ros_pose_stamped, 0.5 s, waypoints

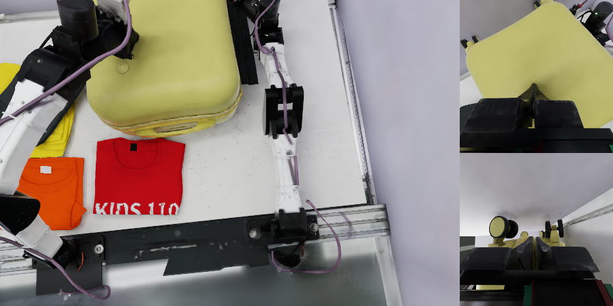R 722 -190 98, 82 58 -5, -6 -1 -100, 7. L 497 24 256, 74 -41 -52, -49 -87 0, 0. Camera 66 -159 885, 20 -2 -98, -10 -100 0
right_pose: {position: {x: 0.7219, y: -0.1903, z: 0.0981}, orientation: {x: -0.639, y: 0.342, z: -0.308, w: 0.617}}
right_gripper: {position: 0.0070}
left_pose: {position: {x: 0.4967, y: 0.0239, z: 0.2557}, orientation: {x: 0.844, y: -0.222, z: 0.472, w: 0.121}}
left_gripper: {position: 0.0000}

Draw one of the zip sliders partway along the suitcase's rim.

right_pose: {position: {x: 0.7211, y: -0.1882, z: 0.1129}, orientation: {x: -0.634, y: 0.330, z: -0.317, w: 0.624}}
right_gripper: {position: 0.0080}
left_pose: {position: {x: 0.4957, y: 0.0235, z: 0.2549}, orientation: {x: 0.844, y: -0.221, z: 0.473, w: 0.122}}
